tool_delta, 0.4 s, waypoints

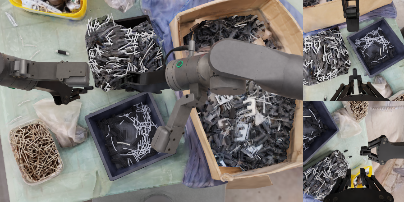R -54 834 158, -70 71 2, -71 -70 6, 19. L -149 889 165, 59 81 -2, -4 1 -100, 8. Camera 1059, 0 99 15, 100 0 0

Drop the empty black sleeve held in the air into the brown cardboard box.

R499504518493499498501 L517501505499505500492
